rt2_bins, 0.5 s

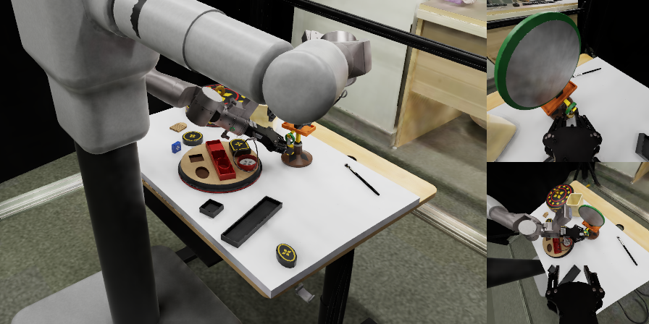R 334 -199 231, 11 62 -78, 79 -53 -31, 61. L 452 -86 58, 72 -45 -53, -53 -85 0, 20. Camera -359 -932 783, 51 66 -55, 79 -61 0

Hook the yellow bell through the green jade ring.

0 128 128 128 128 128 128 33 125 128 122 128 128 128 255
